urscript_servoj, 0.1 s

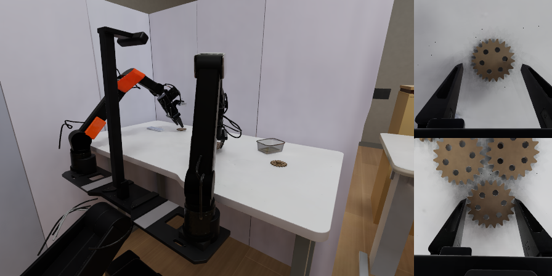R joints 26 106 -54 5 4 -11, 340 -143 19, 40 31 -86, 62 -78 0, 60. L joints -12 127 -102 28 -6 10, 510 219 38, 48 -19 -86, -37 -93 0, 71. Camera -358 -608 306, 78 56 -28, 58 -81 0
servoj([0.4576, 1.8574, -0.9500, 0.0823, 0.0782, -0.1957]) # right
rq_move(92) # right
servoj([-0.2069, 2.2233, -1.7765, 0.4824, -0.1039, 0.1661]) # left
rq_move(61) # left

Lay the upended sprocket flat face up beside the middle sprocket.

servoj([0.4631, 1.8752, -0.9686, 0.0874, 0.0759, -0.1880]) # right
rq_move(135) # right
servoj([-0.2182, 2.2699, -1.7761, 0.4480, -0.0962, 0.1513]) # left
rq_move(58) # left
